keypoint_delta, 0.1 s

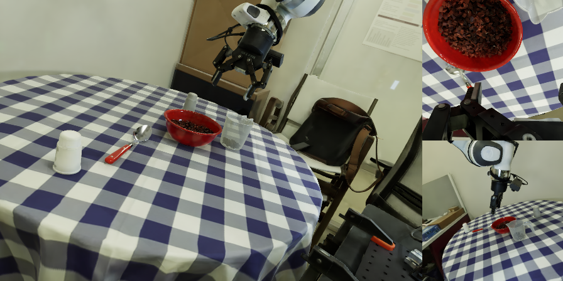R 88 143 689, -24 90 -36, 87 3 -50, 88. Camera 306, 11 37 92, 96 -29 0

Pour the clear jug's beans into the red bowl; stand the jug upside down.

R522508540485487487482491483
